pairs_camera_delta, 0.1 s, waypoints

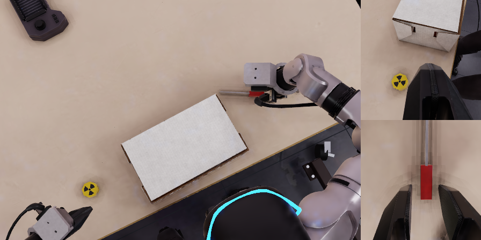R 191 -64 937, -34 23 91, 7 -96 27, 29. L -179 175 755, 60 -40 69, 68 72 -17, 0. Camera 918, 0 -22 -98

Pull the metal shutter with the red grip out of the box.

R: position x=+0 y=+0 z=+1 rotation rx=+0.2 ry=-0.1 rz=-0.9 grip=+1 | L: position x=-1 y=-1 z=-1 rotation rx=-0.3 ry=-0.3 rz=+0.3
